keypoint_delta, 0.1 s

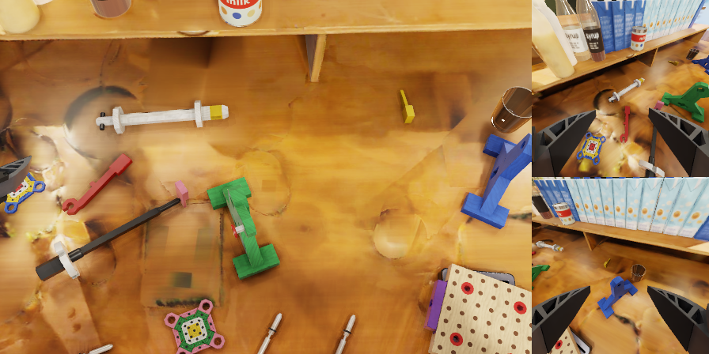R 446 546 279, -34 60 73, 91 3 41, 89. L -345 554 295, 42 61 67, 84 1 -54, 90. Camera 784, 0 91 42, 100 0 0

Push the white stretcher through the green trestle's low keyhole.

L513529529509506470524512490
